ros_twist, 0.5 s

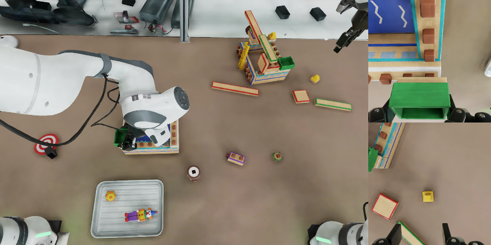R 720 -640 220, 0 0 -100, 60 -80 0, 57. L 342 233 120, -3 65 -76, -100 -3 1, 64. Camera 11 -1 904, 45 0 -89, 2 -100 1

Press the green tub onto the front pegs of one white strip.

right_twist: {linear: {x: 0.000, y: 0.000, z: 0.000}, angular: {x: 0.00, y: 0.00, z: 0.00}}
right_gripper: {position: 0.058}
left_twist: {linear: {x: 0.000, y: 0.000, z: -0.001}, angular: {x: 0.00, y: 0.00, z: 0.00}}
left_gripper: {position: 0.024}
